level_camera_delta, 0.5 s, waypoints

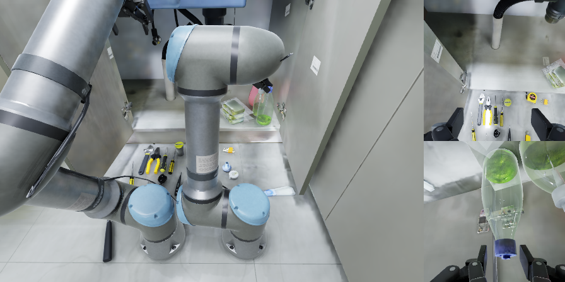R 242 435 862, 72 64 -28, 37 -1 93, 46. L -247 171 713, -2 88 48, 100 1 2, 88. Camera 739, -1 65 76, 100 2 0

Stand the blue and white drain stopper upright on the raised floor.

R475456488500500500501
